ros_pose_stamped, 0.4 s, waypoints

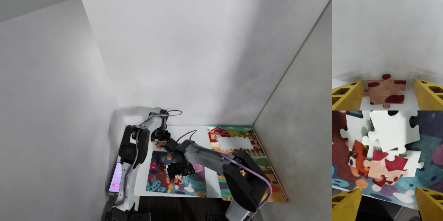R 196 -16 51, -6 6 -100, 29 -95 -7, 73. L 427 95 13, 7 -2 -100, -1 -100 2, 66. Camera -97 28 821, 71 4 -71, 3 -100 -3
right_pose: {position: {x: 0.1957, y: -0.0159, z: 0.0509}, orientation: {x: -0.988, y: -0.150, z: 0.025, w: 0.033}}
right_gripper: {position: 0.0731}
left_pose: {position: {x: 0.4266, y: 0.0947, z: 0.0132}, orientation: {x: 0.999, y: -0.005, z: 0.038, w: 0.011}}
left_gripper: {position: 0.0660}

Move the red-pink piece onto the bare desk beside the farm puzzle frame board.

right_pose: {position: {x: 0.1977, y: -0.0091, z: 0.0214}, orientation: {x: -0.997, y: 0.017, z: 0.030, w: 0.062}}
right_gripper: {position: 0.0719}
left_pose: {position: {x: 0.4284, y: 0.0934, z: 0.0162}, orientation: {x: 0.999, y: 0.000, z: 0.042, w: 0.013}}
left_gripper: {position: 0.0666}
